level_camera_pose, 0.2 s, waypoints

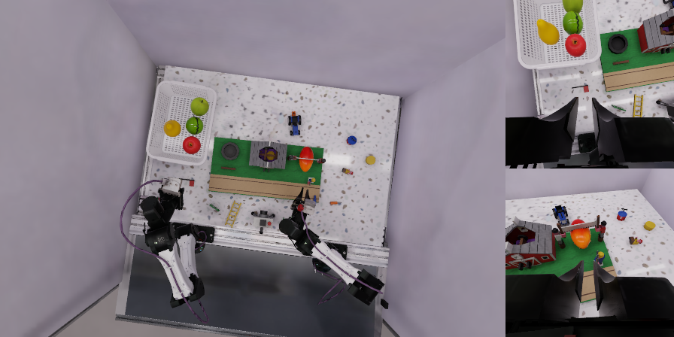R 207 1283 -46, 31 21 93, 95 -2 -31, 15. L -292 1191 -32, 19 65 74, 97 0 -25, 25. Camera 1429, -1 100 4, 100 1 0
R552821239531521593595498469015 L427798242519565574597500475025

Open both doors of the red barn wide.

R535825247517542589598497483000
